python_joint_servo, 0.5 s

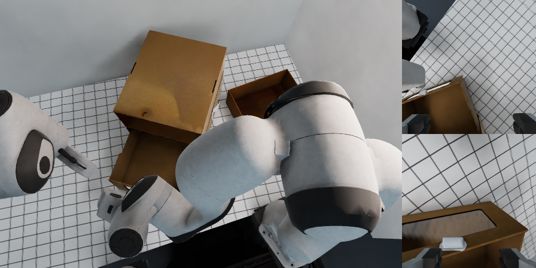R joints 18 13 46 -139 -66 143 27, 241 149 182, 46 1 -89, 60 73 32, 53. L joints -23 -29 15 -149 8 120 -92, 377 239 352, -1 0 -100, 84 54 0, 78. Camera 73 -4 998, 33 -14 -93, -38 -93 0
right.servo_j([0.311, 0.228, 0.810, -2.431, -1.156, 2.497, 0.469])
right.gripper.move(0.053)
left.servo_j([-0.393, -0.512, 0.253, -2.606, 0.141, 2.098, -1.609])
left.gripper.move(0.078)

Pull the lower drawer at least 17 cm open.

right.servo_j([0.294, 0.165, 0.819, -2.473, -1.154, 2.529, 0.433])
